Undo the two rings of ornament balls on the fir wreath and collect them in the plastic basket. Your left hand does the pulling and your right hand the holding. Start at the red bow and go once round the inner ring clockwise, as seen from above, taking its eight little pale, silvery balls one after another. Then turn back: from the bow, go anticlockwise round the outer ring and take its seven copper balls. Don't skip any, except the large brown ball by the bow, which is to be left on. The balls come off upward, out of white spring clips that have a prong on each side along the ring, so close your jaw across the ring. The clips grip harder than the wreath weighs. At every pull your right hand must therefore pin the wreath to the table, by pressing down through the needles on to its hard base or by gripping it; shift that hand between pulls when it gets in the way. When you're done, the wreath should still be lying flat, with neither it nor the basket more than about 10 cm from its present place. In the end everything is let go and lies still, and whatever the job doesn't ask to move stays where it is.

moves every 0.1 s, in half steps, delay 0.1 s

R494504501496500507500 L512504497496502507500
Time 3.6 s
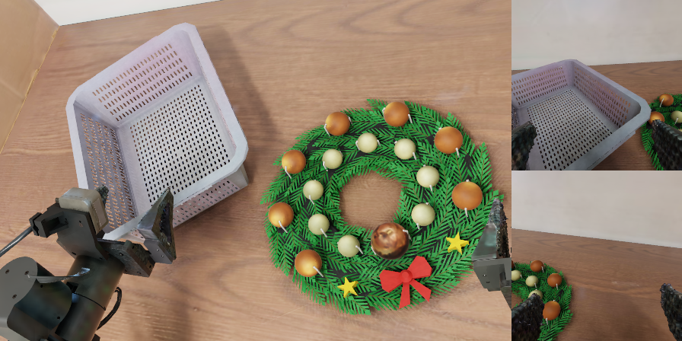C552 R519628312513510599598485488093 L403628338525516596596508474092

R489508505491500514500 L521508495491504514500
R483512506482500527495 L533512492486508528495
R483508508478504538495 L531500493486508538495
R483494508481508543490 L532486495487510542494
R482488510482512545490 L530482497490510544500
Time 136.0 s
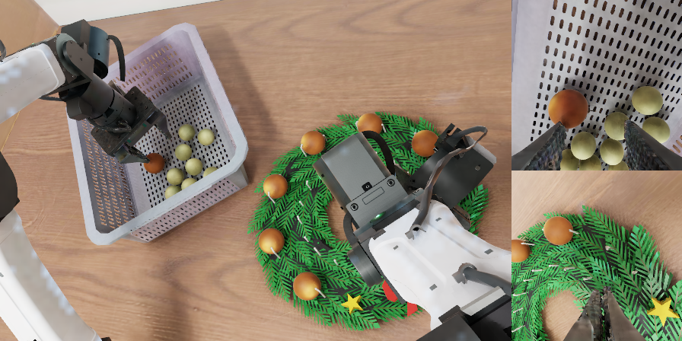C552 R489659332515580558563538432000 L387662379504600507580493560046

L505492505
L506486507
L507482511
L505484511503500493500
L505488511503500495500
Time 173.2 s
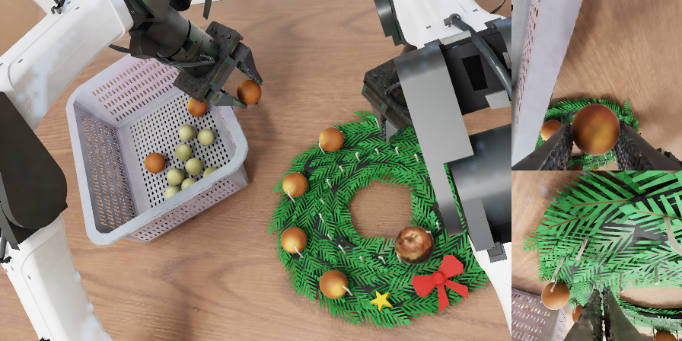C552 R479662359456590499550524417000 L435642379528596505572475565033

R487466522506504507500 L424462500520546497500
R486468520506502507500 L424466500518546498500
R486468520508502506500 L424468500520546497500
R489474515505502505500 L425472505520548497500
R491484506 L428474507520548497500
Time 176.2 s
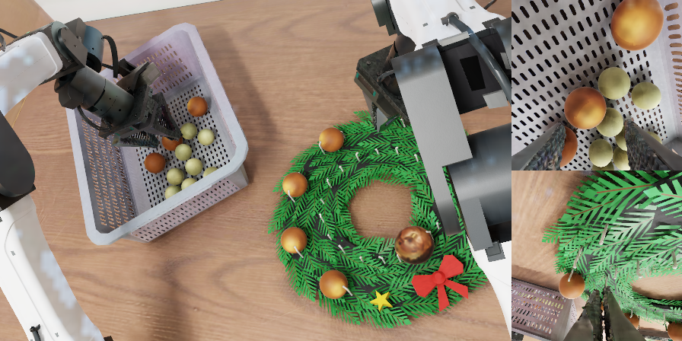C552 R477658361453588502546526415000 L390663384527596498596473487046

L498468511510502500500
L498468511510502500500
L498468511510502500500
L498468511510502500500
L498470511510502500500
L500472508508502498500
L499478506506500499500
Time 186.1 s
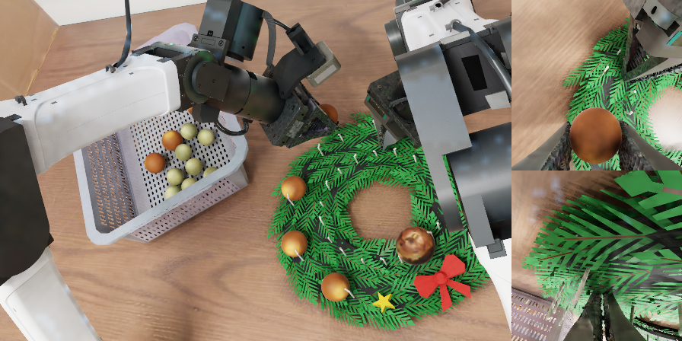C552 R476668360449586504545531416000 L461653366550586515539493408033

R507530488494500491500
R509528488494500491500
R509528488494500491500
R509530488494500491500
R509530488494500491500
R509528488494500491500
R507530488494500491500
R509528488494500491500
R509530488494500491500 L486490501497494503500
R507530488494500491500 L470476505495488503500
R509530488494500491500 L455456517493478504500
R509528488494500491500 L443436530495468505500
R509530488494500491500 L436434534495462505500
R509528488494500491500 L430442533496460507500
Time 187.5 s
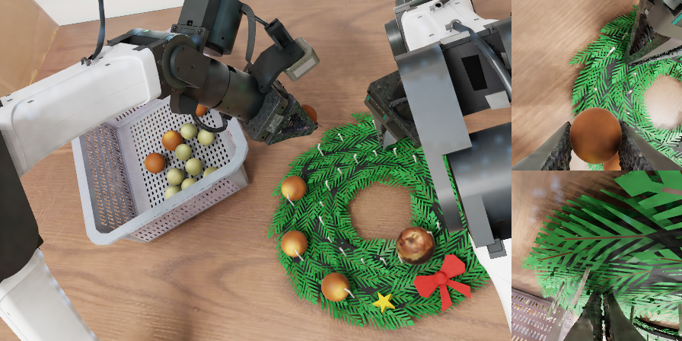C552 R476668360449586504545531416000 L453648366545589511548487413033

R509528488494500491500 L423454532494460508500
R509530488494500491500 L421462533492458510500
R507528488494500491500 L419468531494458510500
R509528488494500491500 L417472532494458510500
R509530488494500491500 L413480531495458512500
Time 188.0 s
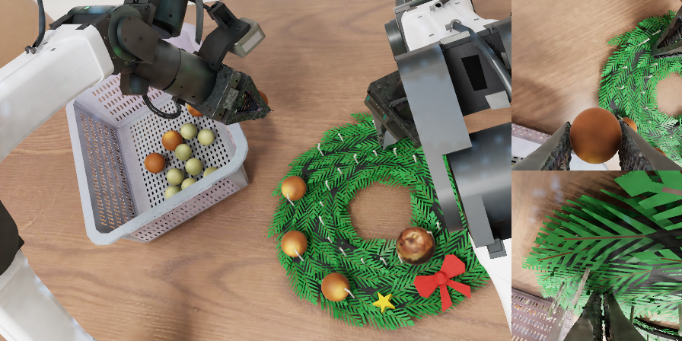C552 R476668360449586504545531416000 L438640370537592514568483428033

R509530488494500491500 L411486531496458511500
R509530488494500491500 L410498529496458511500
R509528488494500491500 L410508527496458511500
R509530488494500491500 L415524524496458511500
R509530488494500491500 L420540519495458512500
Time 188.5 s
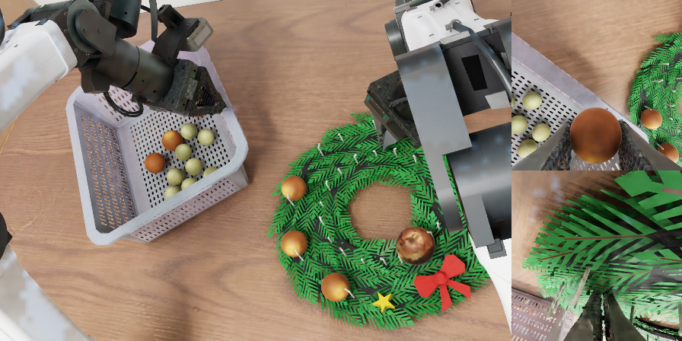C552 R476668360449586504545531416000 L422639375529594518584484448033

R509528488494500491500 L431564512493456512500
R509528488494500491500 L437584503489456513500
R509528488494500491500 L448598498486454511500
R509530488494500491500 L453608495486454511500
R509528488494500491500 L463620490484458512500
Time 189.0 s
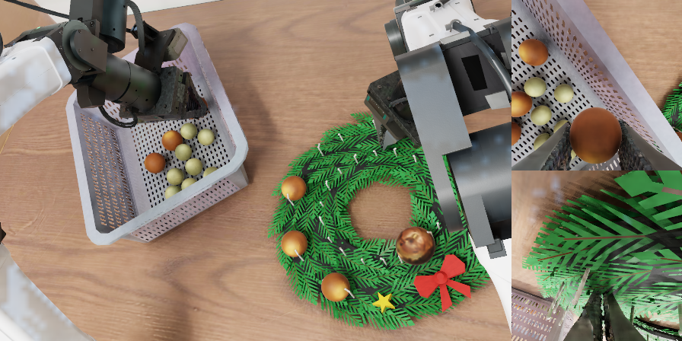C552 R476668360449586504545531416000 L412648380521594527595487472033

R509528488494500491500 L469622483482464510500
R509530488494500491500 L473602482482472510500
R509530488494500491500 L479582480486480510500
R509528488494500491500 L482570484490488509500
R509530488494500491500 L483560481490492509514
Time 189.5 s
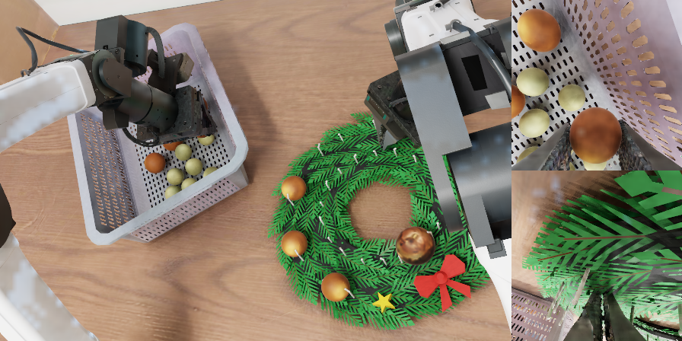C552 R476668360449586504545531416000 L409659380516595527598487485033

R509530488494500491500 L485554479487494507514
R509530488494500491500 L485538481487494507508
R509530488494500491500 L486526483489494507500
R509528488494500491500 L488506484489494507500
R509530488494500491500 L487484489492494508500
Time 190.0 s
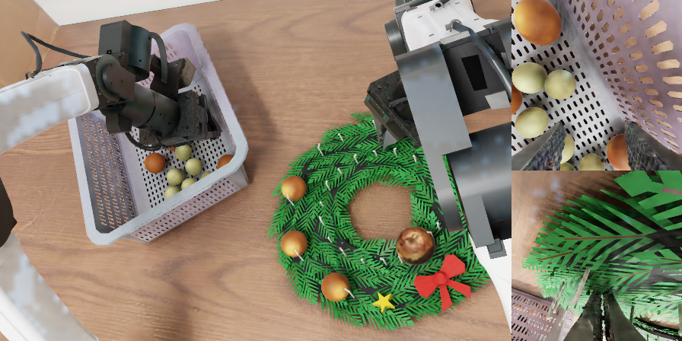C552 R476668360449586504545531416000 L409661378516596524598487486046

R507530488494500491500 L490480500497494507500
R507530488494500491500 L491484512503494505500
R509528488494500491500 L490490511503494505500
R509528488494500491500 L489494507503496505500
R509528488494500491500 L489494507503496505500
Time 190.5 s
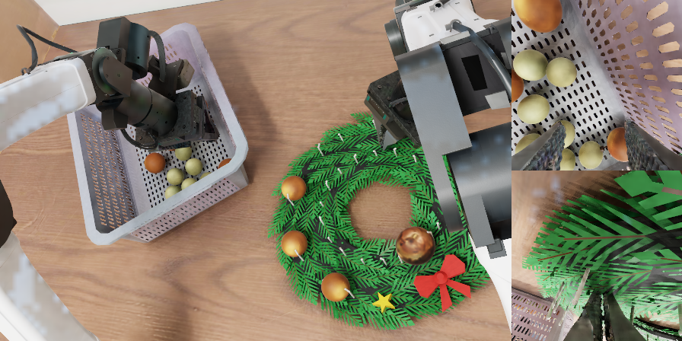C552 R476668360449586504545531416000 L409659377515597520598487487046

R509528488494500491500 L491496506503496505500
R509530488494500491500 L493494506503496505500
R507528488494500491500 L495496505
R507530488494500491500 L495496505
R509530488494500491500 L497498505
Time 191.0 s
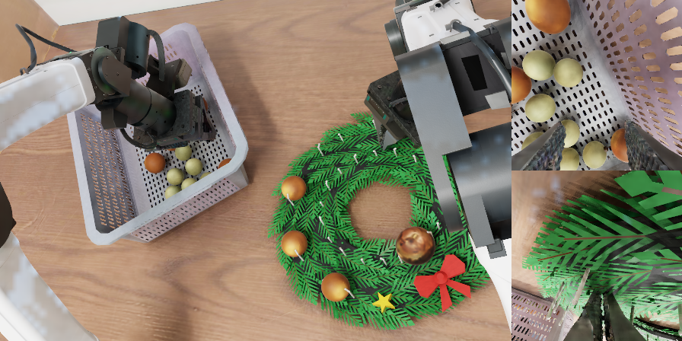C552 R476668360449586504545531416000 L407659377512597521599490489046

R509530488494500491500
R509530488494500491500
R509528488494500491500
R509528488494500491500 L504480499502498500500
R507530488494500491500 L505460497504498501500
R509528488494500491500 L513440485505496505500
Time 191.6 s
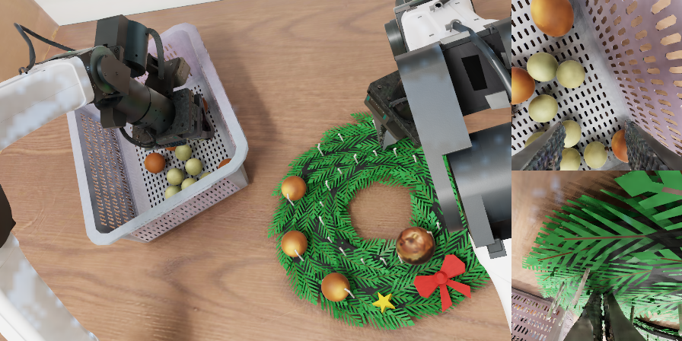C552 R476668361449586504545531416000 L407657377511597523599491490046

R509528488494500491500 L523432476508494506500
R509528488494500491500 L536438463508494508500
R507530488494500491500 L543448455506492509500
R509530488494500491500 L542462445504490509500
R509528488494500491500 L543478437502488510500
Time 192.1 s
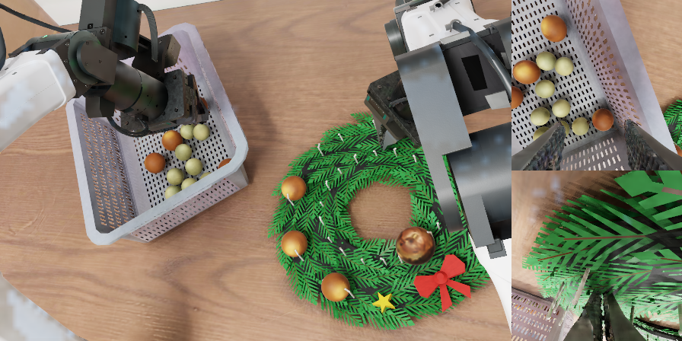C552 R476668360449586504545531416000 L414642373508595531599495492046

R509528488494500491500 L541492431500488510500
R509528488494500491500 L540504425496486511500
R509530488494500491500 L538510425497486513500
R509530488494500491500 L538514425499484513500
R509530488494500491500 L538518425501484514500
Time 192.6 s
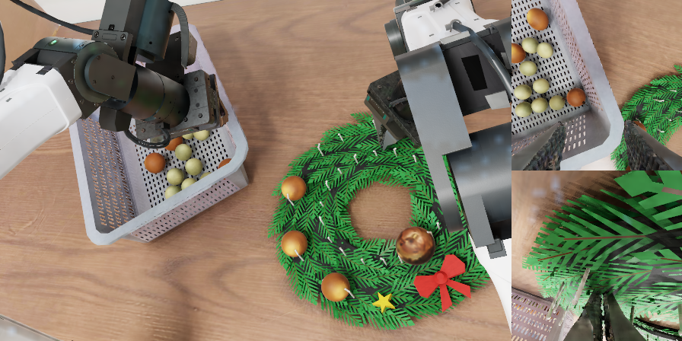C552 R476668360449586504545531416000 L426634362504592538600498495046

R509528488494500491500 L538524427501484514500
R509530488494500491500 L537532430501484514500
R509530488494500491500 L536536434502482516500
R509530488494500491500 L532548437504482516500
R509528488494500491500 L534558445506482515500
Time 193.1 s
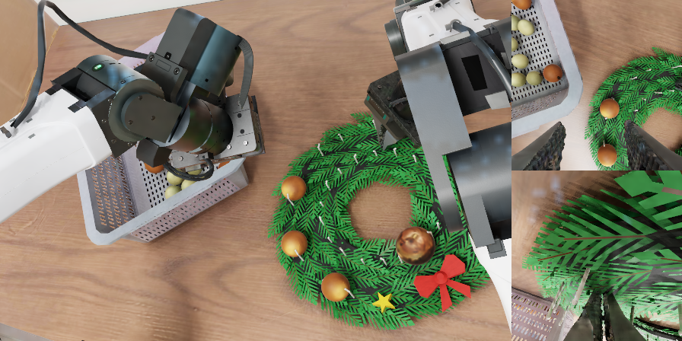C552 R476668360449586504545531417000 L439633350499590543600502499046

R509528488494500491500 L525582459504482518500
R507530488494500491500 L522598472505482519500
R509530488494500491500 L504614489503484522500
R509528488494500491500 L492618500503486522500
R509530488494500491500 L478612509503488522500
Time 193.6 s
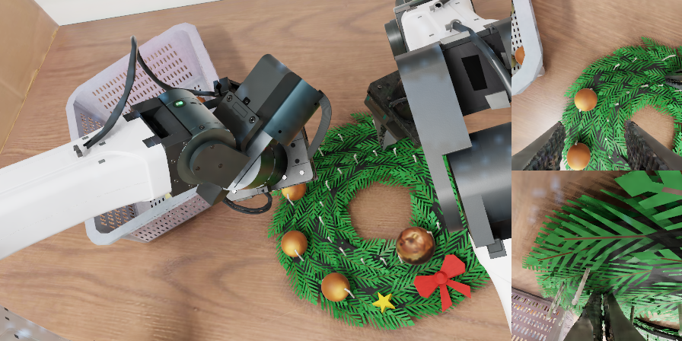C552 R476668361449586504545531417000 L449645346493586550600503508046

R509530488494500491500 L469602509499492521500
R509530488494500491500 L467590508497494521500
R509528488494500491500 L464580504494498520500
R509530488494500491500 L462574503494498520500
R509528488494500491500 L461570499492500518500
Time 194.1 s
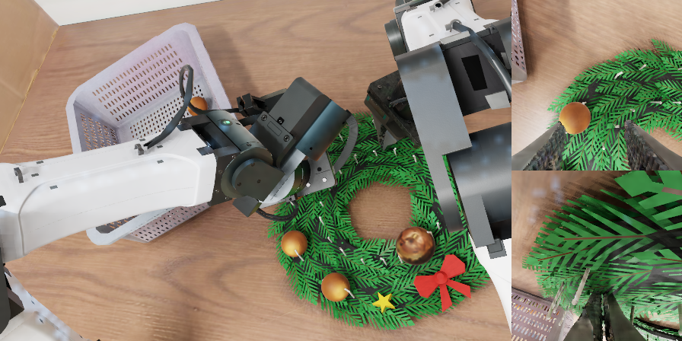C552 R476668361449586504545531417000 L450655350491584553599503512046

R509528488494500491500 L463566499490500519500
R509530488494500491500 L464560494491502521500
R509530488494500491500 L465560492490502519500
R509528488494500491500 L467560491490504519500
R509528488494500491500 L463562492490502519500
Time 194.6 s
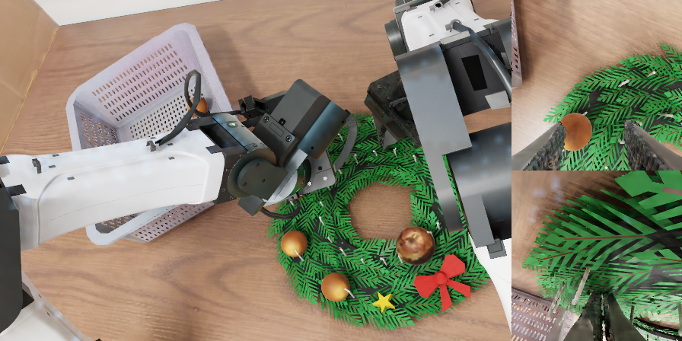C552 R476668361449586504545531417000 L449658352490584553599503513046

R509530488494500491500 L463562490488502519500
R509530488494500491500 L466556485488502519500
R509528488494500491500 L467552483490504519500
R509528488494500491500 L469550483490504517500
R509530488494500491500 L469548483490504517500
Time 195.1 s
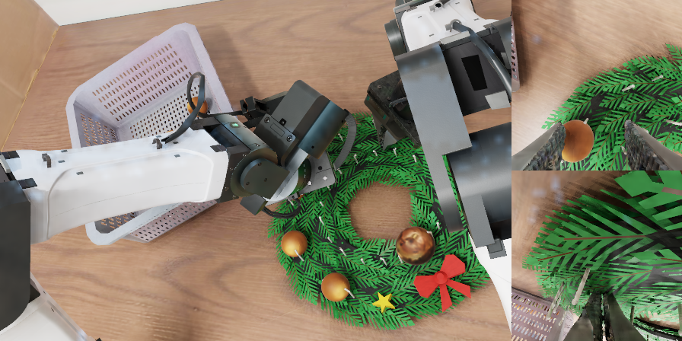C552 R476668361449586504545531417000 L449660353489584553599504513046

R509528488494500491500 L469548483490502517500
R509528488494500491500 L469546483490502517500
R509528488494500491500 L474542484489502515500
R509530488494500491500 L481536482490502511500
R507530488494500491500 L492522485493502504500
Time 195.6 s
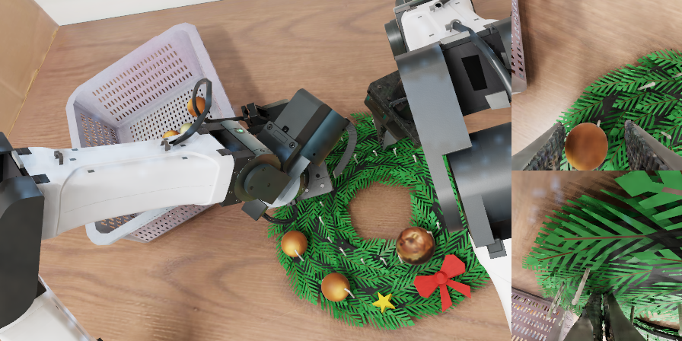C552 R476668361449586504545531417000 L445664352484584551599511512046

R509530488494500491500 L503502495
R509528488494500491500 L507492503
R509530488494500491500 L507490504
R509528488494500491500 L505490505
R509530488494500491500 L505490505
R509530488494500491500 L505490505
R509528488494500491500 L505490505
R509528488494500491500 L505490505
R509530488494500491500 L505490505
R509530488494500491500 L505492505
R509528488494500491500 L504488501
R509530488494500491500 L506486499
R509528488494500491500 L504486499501498498495
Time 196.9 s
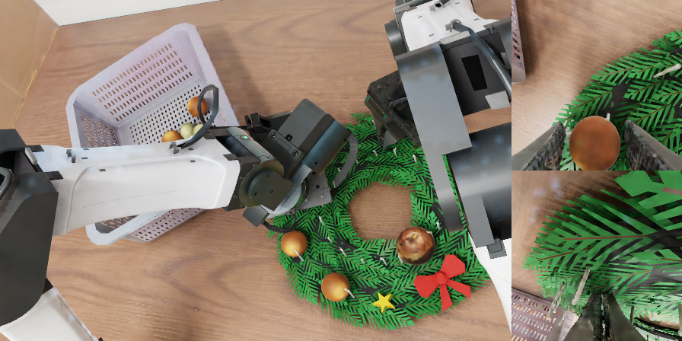C552 R476668361449586504545531417000 L444666351483586549599513511046

R509528488494500491500 L502490500502498500495
R509530488494500491500 L502494500500498500490
R509530488494500491500 L502494500502498500490
R509530488494500491500 L504492501502498500490
R509528488494500491500 L504492501502498500490
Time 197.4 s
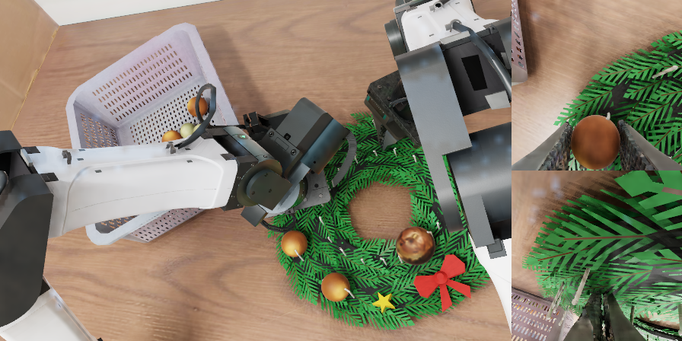C552 R476668361449586504545531417000 L444666350483586549599513511035

R509530488494500491500 L505484505502498500495
R509530488494500491500 L507478511502500500495
R509530488494500491500 L507464511503500497495
R509528488494500491500 L507452511503500497505
R509528488494500491500 L504434509
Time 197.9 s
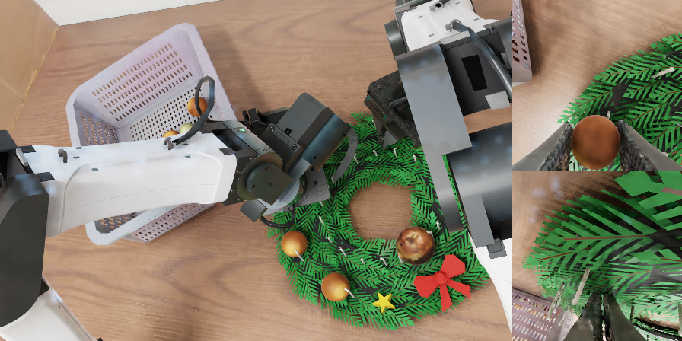C552 R476668360449586504545531417000 L445662351483586549598513512034

R509528488494500491500 L500428502
R509530488494500491500 L499454502
R509530488494500491500 L503478505
R509528488494500491500 L500496502
R509528488494500491500 L496502501
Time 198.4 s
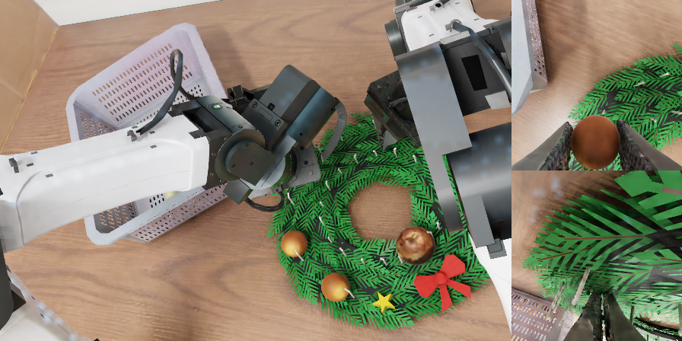C552 R476668360449586504545531417000 L445653351484585550599511512034

R509530488494500491500
R509530488494500491500
R509530488494500491500
R509530488494500491500
R509528488494500491500
R509530488494500491500
R509528488494500491500
R509528488494500491500
R509530488494500491500
R503510497494500491500 L496482501499492496500
R497490505494500491500 L493462504498486492500
R498470509496500491500 L491436512501474479500
R498452511499500494500 L489416521503462470500
R497428513 L480414527504456464500
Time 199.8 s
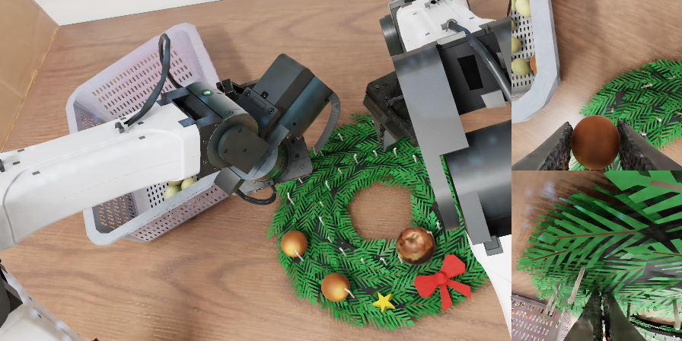C552 R477668359452588500547525415000 L442647351480586547597512519034

R493406522509502502500 L476422530503452460500
R490406509518500498500 L465438533500452463500
R489406496528500496500 L459448536498452464500
R488406466537498489500 L454464540500454463500
R486406448542498486500 L450476541500454463500
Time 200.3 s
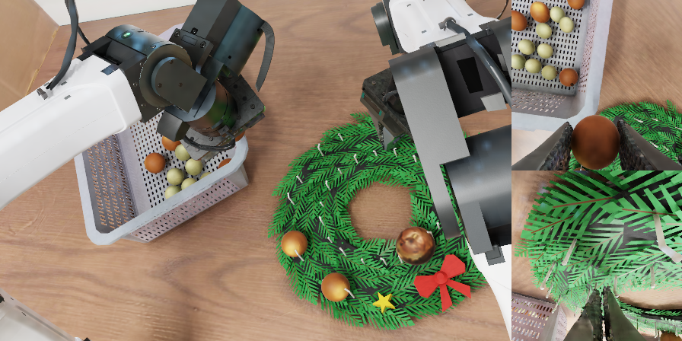C552 R478662356457590500549524416000 L432633359482589542587495548034

R486416433543498482500 L448494541498456466500
R489430429542500480500 L449504543498456466500
R495442427540502478500 L454524542496456466500
R499448428540502478500 L459538543497456468500
R500452430540504478500 L466560537495454468500
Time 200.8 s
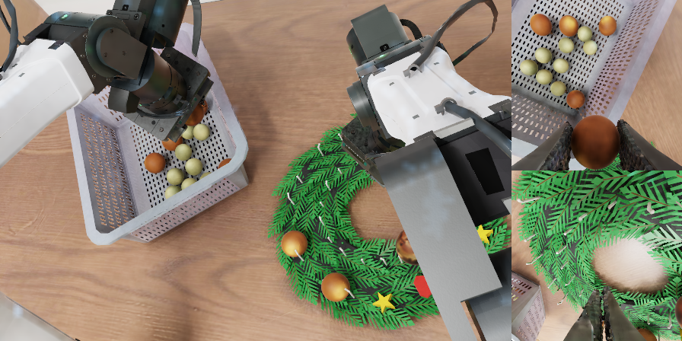C552 R475655340468592521558537427000 L418632368485591538566481573034

R498456433542504478500 L470580532491454471500
R498462433542504476500 L476598520489454472500
R503468434542506476500 L477612507485452473500
R506476437542508476500 L483618498483452473500
R506482439542508478500 L486620495483450473500
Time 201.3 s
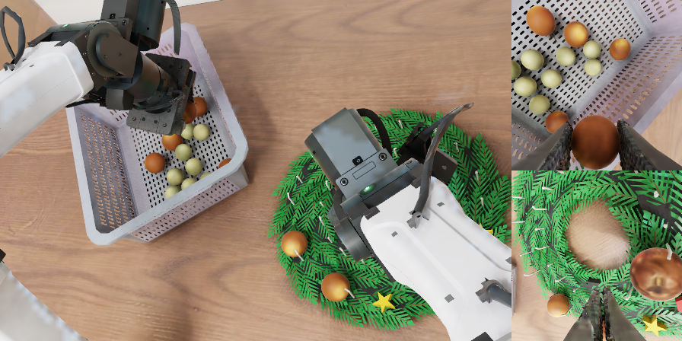C552 R473655322482589541569542440000 L410643377488593535538471588034

R507500453539510481500 L493618489486456477500
R509510467532512486500 L498612484485464481500
R511506485525514492500 L501592479486474485500
R508490500518512500500 L504574481489484488500
R502476510514510505500 L502564481489490490500
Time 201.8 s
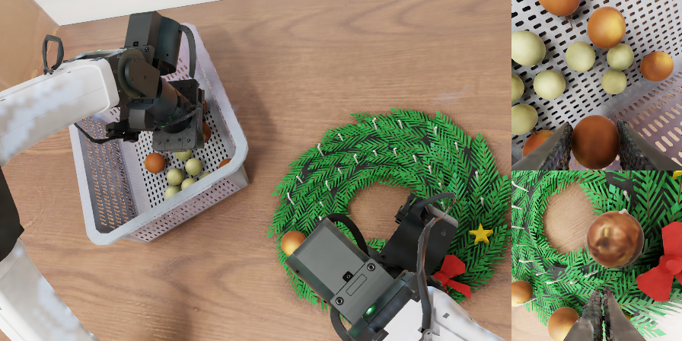C552 R474661311494583556575540448000 L408659379490595531514471595034

R497470513512508507500 L502554481488494493514
R492470510510506508500 L501548479488496495512
R492472510508504508500 L503530479490498494507
R490472509508504508500 L504518481490498494500
R492476508508502508500 L504510481490498494500
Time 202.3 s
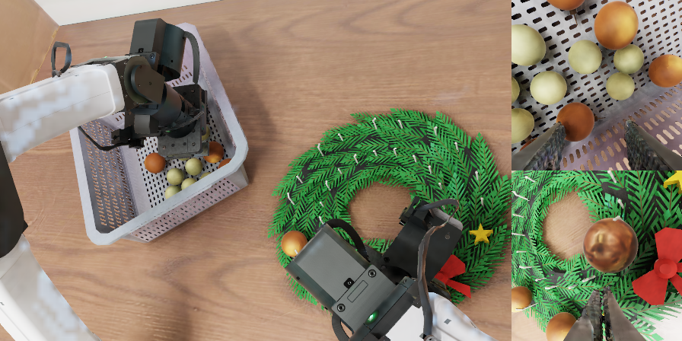C552 R475660311496581559574542447000 L408661379490595530511471595046

R494482508505502505500 L504502483490498494500
R495488505 L506494490494498493500
R495494503 L508486498498498492500
R495494503 L509480504502498491500
R495494505 L510476506503498493500
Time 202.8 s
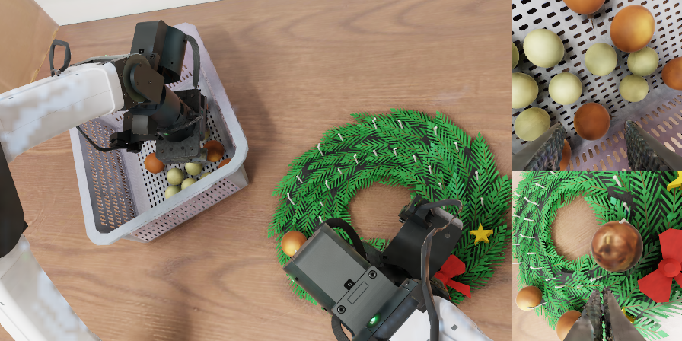C552 R475659312495580560573544447000 L407662376489596525511476596046

R497494505 L510476506503498493500
R497496503 L510478508504498491500
L510482506504498491500
L509486504504498493500
L509488504503498493500
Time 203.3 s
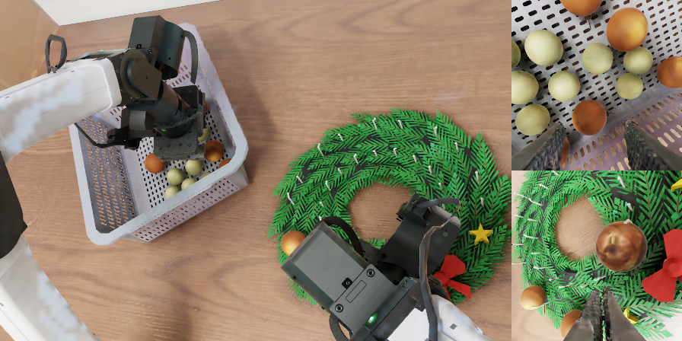C552 R474658312494579561572545448000 L408660376489596525511476596046

L509488502503498493500
L509488502503500493500
L509490504503500493500
L507494503
hold
hold
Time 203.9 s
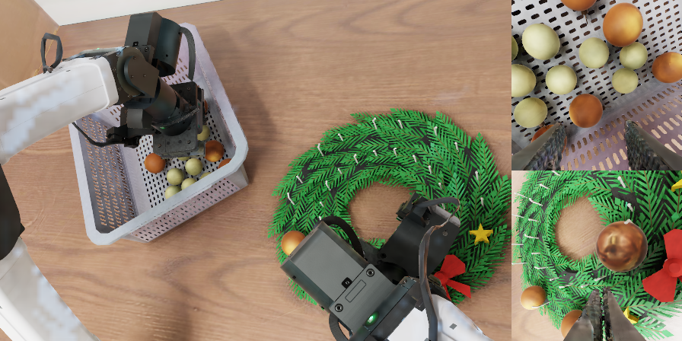C552 R474658312494579561572545448000 L409659377492596526510475596046

hold
hold
hold
L501480496500506502500
L504462491499512504500
L511440487499524506500
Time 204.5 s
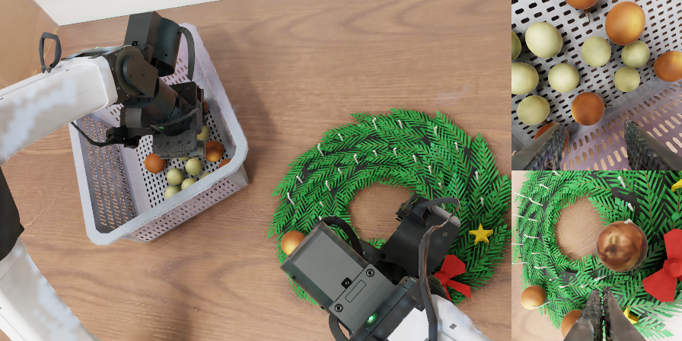C552 R474658312494579561572545448000 L409657375492597525510476597046

L519428485500534508500
L529430475500542510500
L539436464501546512500
R502514501 L547450454499548513500
R503528503 L546458450499548515500
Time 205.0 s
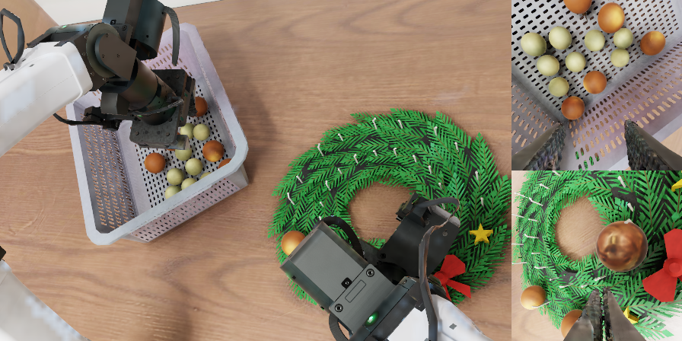C552 R474658312494579561572545448000 L412643369493597525528478593046

R504542501 L545470446499546515500
R514554490495500497500 L543480440498546517500
R521558483493500496500 L542496435496544519500
R521554483493500496500 L540512427494544520500
R517548486493500496500 L537526423493544522500
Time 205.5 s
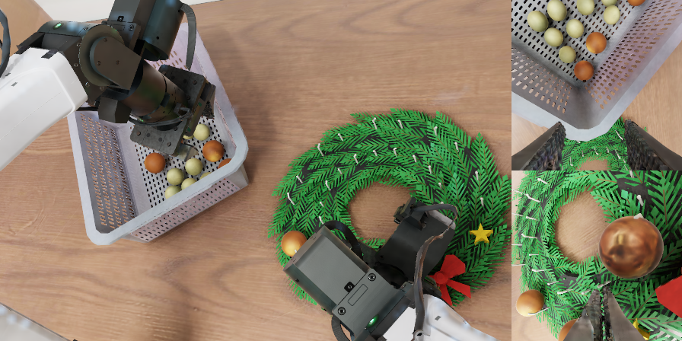C552 R472663314493578563571548449000 L423635359496596528554479582046

R517546484493500496500 L533530422493542522500
R518542481493500496500 L532536425493542522500
R520540479493500496500 L530540425493542522500
R522536478495500495500 L528546428495542524500
R519534477495500497500 L528550428495542524500
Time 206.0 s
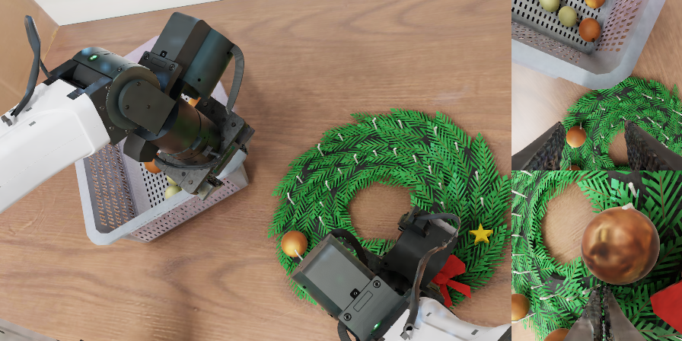C552 R472667314493578562572547449000 L433637344496597526575486565046

R519532477495500497500 L528556434497542521500
R519530477495500495500 L529558440498540519500
R516526480493500496500 L524564443499542521500
R516522482495500495500 L522570445497542521500
R516522482493500497500 L511580460497536521500
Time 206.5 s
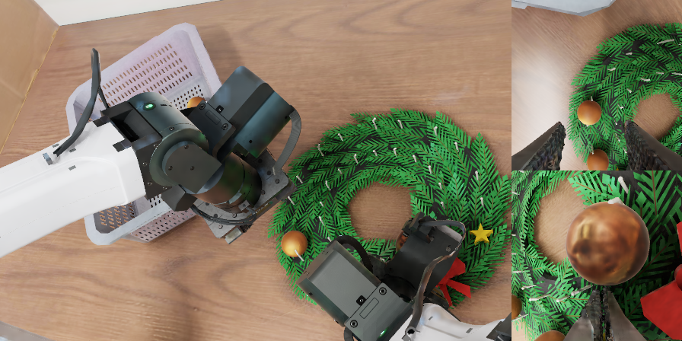C552 R473669313493578562572547449000 L442645331496597526590492543046

R516522482493500497500 L500586473497528521500
R516522482493500496500 L489586480497522523500
R514522482493500496500 L482576486497516521500
R514522482493500496500 L480566492498512519500
R514522482493500496500 L478560495498510517500
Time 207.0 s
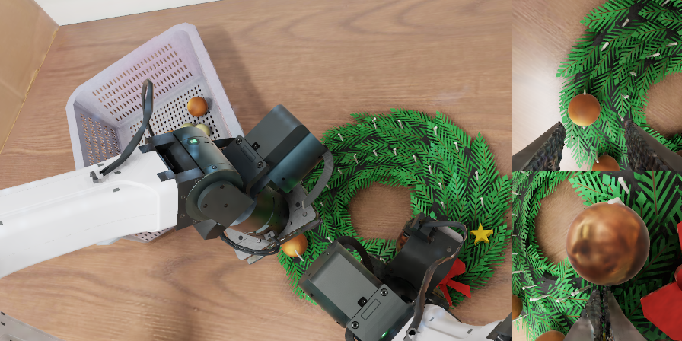C552 R473669313493577563571548449000 L446655328497596526595495531046

R514522482493500496500 L476556495498508517500
R514522482493500496500 L474550494496506517500
R514520482493500496500 L474550494496506517500
R514520482491500496500 L474550496497506515500
R514520482491500496500 L474552496497504515500
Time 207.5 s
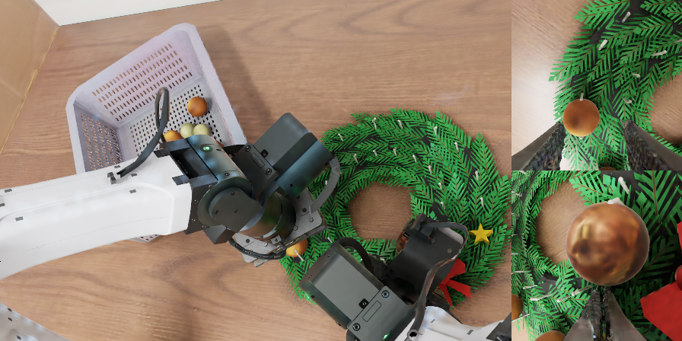C552 R473669313492577564571549450000 L446659329497596526596495529046

R514520482491500496500 L472552494497504515500
R514520482491500496500 L472546494495504515500
R514520482491500496500 L471544492495504515500
R512520483493500496500 L471542492495504515500
R512520483493500496500 L473542492495504515500
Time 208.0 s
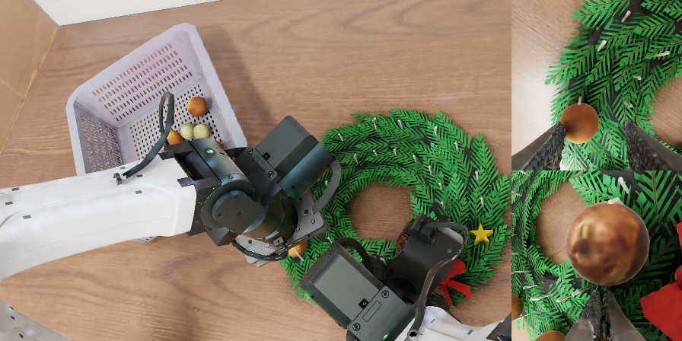C552 R473669313492577564571549450000 L446660329497596527596495529046

R514522482491500496500 L473542492495504515500
R514522482491500496500 L473542492495502515500
R514520482491500496500 L475540489495502514500
R512520483491500496500 L477538489495502514500
R512520483493500496500 L478538487495502512500
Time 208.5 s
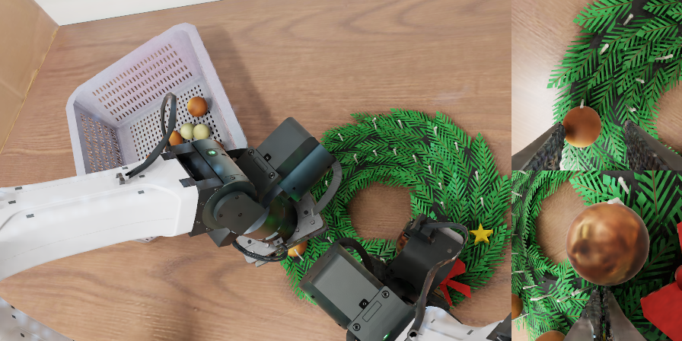C552 R473669313492577564571549450000 L446661330495596528596496528046

R511518485493500496500 L480536486493502512500
R513520485493500496500 L480536486492502510500
R513518485493500496500 L489522490495502505500
R513520485493500496500 L499502496
R513520485493500496500 L502494501
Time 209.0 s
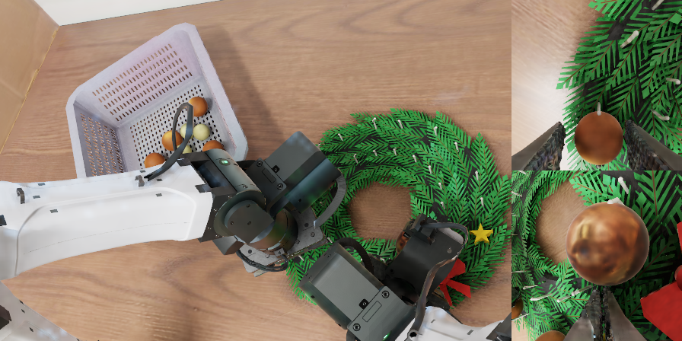C552 R473669313492577564571549450000 L443666328490596525596502528046

R512520483493500496500 L502494501
R514520482491500496500 L502496501
R514520482491500496500 L502496501
R513520485493500496500 L502496501
R511518485493500496500 L502496501
R512520483493500496500 L502496501
R513518485493500496500 L502496500
R513520485493500496500 L502496500
R512520483493500496500 L504496499500500500495
R512522483491500496500 L506498499500500500495
R514524480491500496500 L506498501500500500490
R514524480493500496500 L504498501500498500490
R514524480491498496500 L504498501500498500490
